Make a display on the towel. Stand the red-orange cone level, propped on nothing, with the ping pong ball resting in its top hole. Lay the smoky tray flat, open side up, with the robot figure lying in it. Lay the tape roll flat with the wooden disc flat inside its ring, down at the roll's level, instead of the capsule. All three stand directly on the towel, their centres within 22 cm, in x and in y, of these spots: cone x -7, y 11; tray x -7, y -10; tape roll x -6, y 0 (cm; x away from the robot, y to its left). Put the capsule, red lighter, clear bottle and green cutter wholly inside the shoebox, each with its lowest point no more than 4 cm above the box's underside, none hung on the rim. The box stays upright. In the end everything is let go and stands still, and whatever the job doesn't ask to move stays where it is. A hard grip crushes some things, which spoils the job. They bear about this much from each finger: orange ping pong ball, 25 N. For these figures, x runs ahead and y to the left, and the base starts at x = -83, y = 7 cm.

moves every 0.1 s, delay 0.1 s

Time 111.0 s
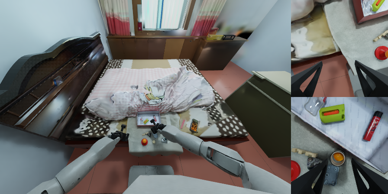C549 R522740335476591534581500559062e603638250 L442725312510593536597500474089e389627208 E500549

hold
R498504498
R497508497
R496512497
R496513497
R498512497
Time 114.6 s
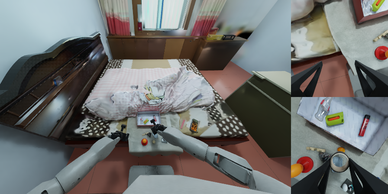C549 R521730326481591538588498548048e608640240 L442725312510593536597500474089e389627208 E500549

R493501460499510502500
R495499464499511501500
R493497467500510502500e498506472
R492500474500506502500e498504481
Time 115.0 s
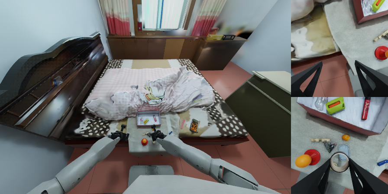C549 R521730314486591539593498536048e608644229 L442725312510593536597500474089e389627208 E500549

R494502480500505501500
R497503485500505500500
R496502487500505501500
R493503487500504502500
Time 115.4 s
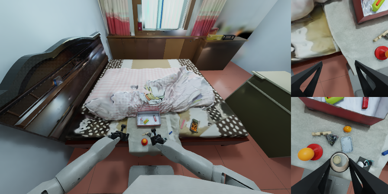C549 R520732305490591540596498529048e607646222 L442725312510593536597500474089e389627208 E500549

R492502489500503502500e490505483
R494500495e490505485
R494501497
R494505497
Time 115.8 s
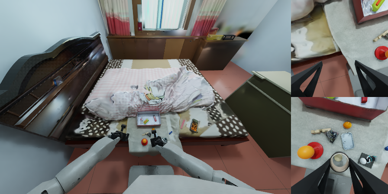C549 R520733303490591540597500526048e605647217 L442725312510593536597500474089e389627208 E500549

R495505501
R497506501
R496503502e491503493
R496499502e492503493
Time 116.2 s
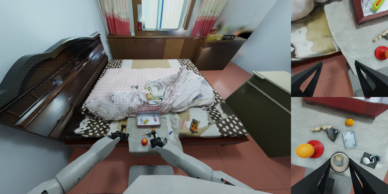C549 R520735303490591540596499526048e604647217 L442725312510593536597500474089e389627208 E500549

R494498500
R494500497
R496499499
R496498500
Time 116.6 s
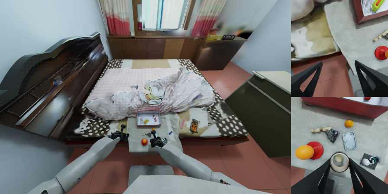C549 R519735303490591540597500526048e603648215 L442725312510593536597500474089e389627208 E500549

R496498500
R498499500
hold
hold
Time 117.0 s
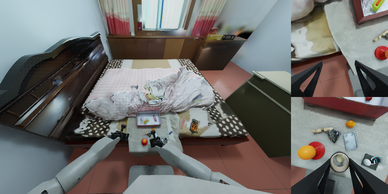C549 R518735303489591540597500526048e602648215 L442725312510593536597500474089e389627208 E500549

hold
R501505499
R502510498
R503513498
R502509499
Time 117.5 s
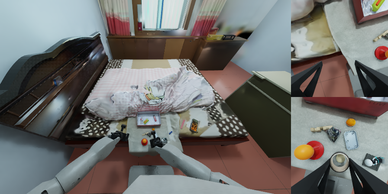C549 R519738302489591540596500526048e602648215 L442725312510593536597500474089e389627208 E500549

R502506500e494501495
R501505501e494502494
R500507498
R500508496
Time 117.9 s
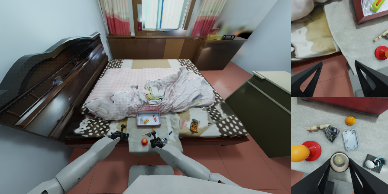C549 R519741302489591540597500526048e601649214 L442725312510593536597500474089e389627208 E500549

R501507498
R501503500
hold
hold
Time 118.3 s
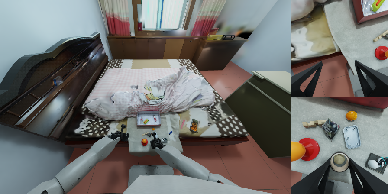C549 R520743301489591540597500526048e600649214 L442725312510593536597500474089e389627208 E500549

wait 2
R499502501
R499505501
R499507500
R500507501
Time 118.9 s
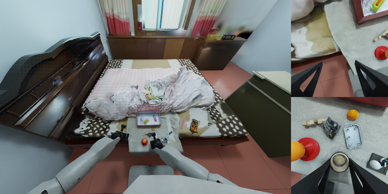C549 R519745300489591540597500526048e599649214 L442725312510593536597500474089e389627208 E500549

R500506502
R500504503
R500501502501500500517
R500500502501500500517
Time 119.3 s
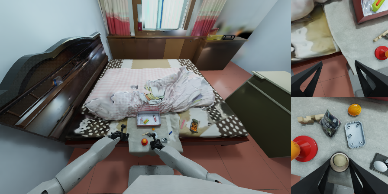C549 R519747300489591540597500526053e598649214 L442725312510593536597500474089e389627208 E500549

R500499502500500500512
hold
R500499502
R501499502
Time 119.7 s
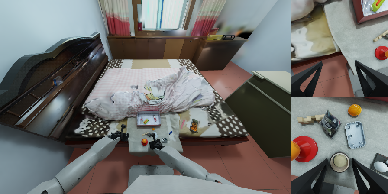C549 R519747300489591540597500526064e598649214 L442725312510593536597500474089e389627208 E500549

R501499501
hold
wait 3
R500489500
R500480500
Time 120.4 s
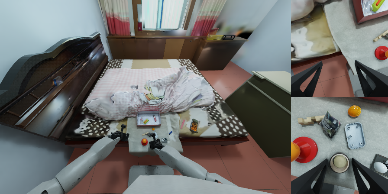C549 R519747301489591540596500527064e599649214 L442725312510593536597500474089e389627208 E500549

R500465502
R504457505
R505470516499499499495
R504486528499498499495e496500514
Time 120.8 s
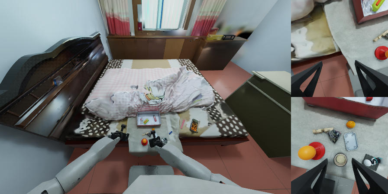C549 R518734303488591540596501527063e601649214 L442725312510593536597500474089e389627208 E500549

R505495531499498498492e493500519
R502494536500498499492
R499498537499497500492
R499499536499498500500
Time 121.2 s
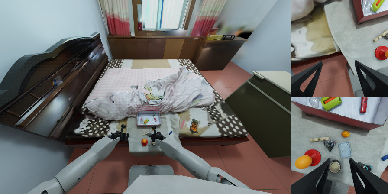C549 R520732316488592538595500531050e600648222 L442725312510593536597500474089e389627208 E500549

R501499533499498499500
R500499526
R499500521
R499500516499499500500e502493522
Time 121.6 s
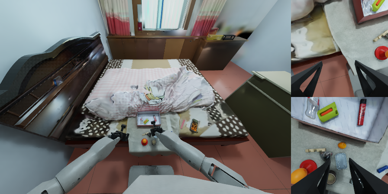C549 R521732328488592537595500532049e597647232 L442725312510593536597500474089e389627208 E500549

R499500511e504492522
R502497512
R507497514
R506500510500500499500
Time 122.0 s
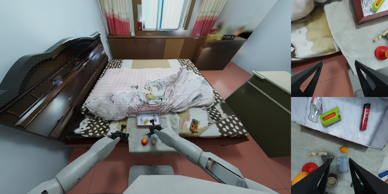C549 R519732331487593535594501533049e597645238 L442725312510593536597500474089e389627208 E500549

R504501508e504494513
R501500508e504493515
R503498511501499499500
R506497510
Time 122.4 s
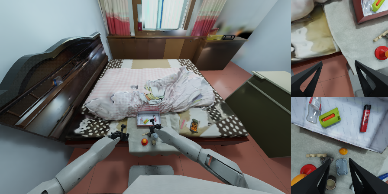C549 R518733333487593534594501535049e597644241 L442725312510593536597500474089e389627208 E500549

R505499505
R503500500
R502501499
R503501499
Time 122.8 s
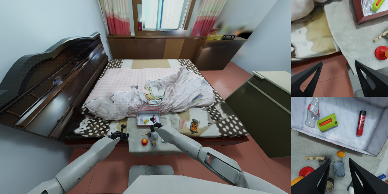C549 R519732335487593535594500535049e598643243 L442725312510593536597500474089e389627208 E500549

R502501499
R502500500
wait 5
R501506501
R501512501
R501514501
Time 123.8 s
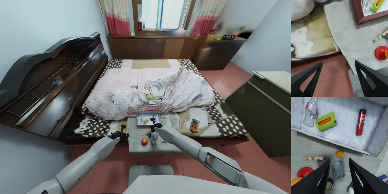C549 R521735334488593535594500534049e598643243 L442725312510593536597500474089e389627208 E500549

R499508502
R495503504
R494502504e497497509
R494503503e498496509
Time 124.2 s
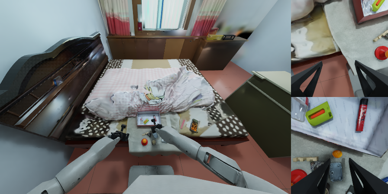C549 R522739334488593535594499535049e597643244 L442725312510593536597500474089e389627208 E500549

R497504504
R499504505
R498502504
R495499501
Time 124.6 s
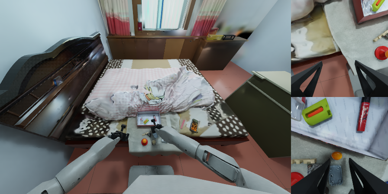C549 R523742335488593535594499534049e596643245 L442725312510593536597500474089e389627208 E500549

R494497500
R494497501
R495497501
R495497501
R496497501
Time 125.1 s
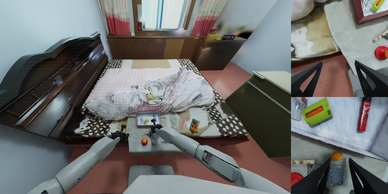C549 R522742335488593535594499534049e596643246 L442725312510593536597500474089e389627208 E500549

R498498501
hold
hold
R497507500
R495514501
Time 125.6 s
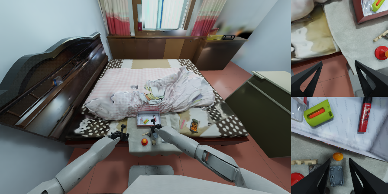C549 R522742335488593535594500534049e595643246 L442725312510593536597500474089e389627208 E500549

R496518500
R497516499
R500509500500501500495
R501503501500501500495
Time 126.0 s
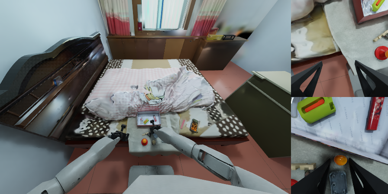C549 R520748335487593534594500535047e591644247 L442725312510593536597500474089e389627208 E500549

R502501501500500500492
R503501501500500499492
R504501502500501499492
R505500502500501499492
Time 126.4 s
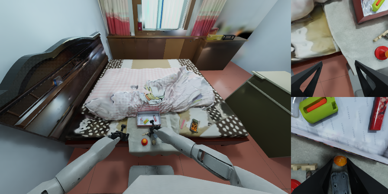C549 R518748335486593534594501535035e591644247 L442725312510593536597500474089e389627208 E500549

R505501500500500499492
R504501500500500499492
R502500501500500499495
R502500501500500499495
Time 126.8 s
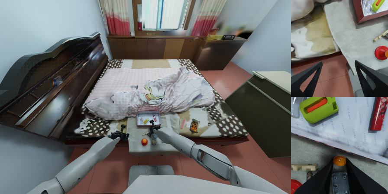C549 R518748335486593534594501535033e591644247 L442725312510593536597500474089e389627208 E500549

R502490500500500499506
R502480501
R502468499501500501500
R499459498502500503500
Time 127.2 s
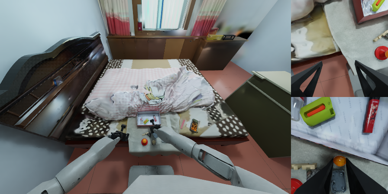C549 R520741337489593536594498534033e593643247 L442725312510593536597500474089e389627208 E500549

R497465495501499503500
R498477492500499502500
R497490492
R497497492
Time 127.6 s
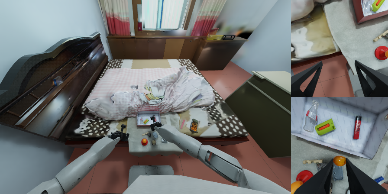C549 R520731338487591539594499534033e599642245 L442725312510593536597500474089e389627208 E500549

R496500494
R497499496
R497499496
R496499496
R498499496
R499499497
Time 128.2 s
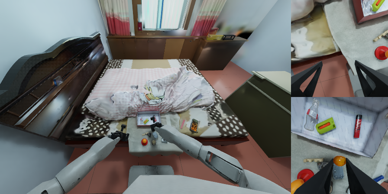C549 R520731337487592538594499534033e599642245 L442725312510593536597500474089e389627208 E500549

R499499498
hold
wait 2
R498499510
R497499521
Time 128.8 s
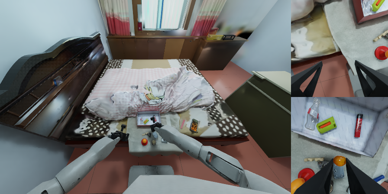C549 R520731336486592537594500534033e598642246 L442725312510593536597500474089e389627208 E500549

R497497533
R492491544
R490490542
R489497540
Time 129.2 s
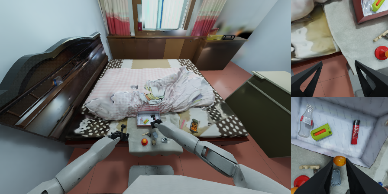C549 R520731348487592537594500533033e593640253 L442725312510593536597500474089e389627208 E500549

R491505535
R494509531
R494502520
R494504511
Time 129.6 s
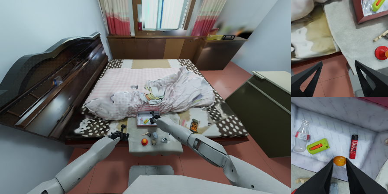C549 R519735358487592536594500533033e586638260 L442725312510593536597500474089e389627208 E500549

R495510505
R497514502
R496511502
R495507503
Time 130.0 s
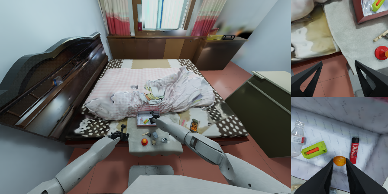C549 R518740359487592537594500534033e582638262 L442725312510593536597500474089e389627208 E500549

R496505502
R496503504
R496503505
R496504504
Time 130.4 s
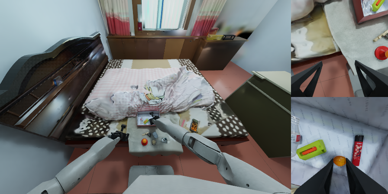C549 R519744359487592536594500533033e580638262 L442725312510593536597500474089e389627208 E500549

R495502503
R496500503502499500517
R496497504502499500517
R497497504501500500511
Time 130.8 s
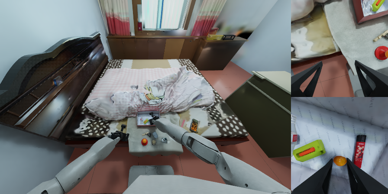C549 R518745359487592537594500534048e578638262 L442725312510593536597500474089e389627208 E500549

R497497503
R497497503
R497497502
R498497502
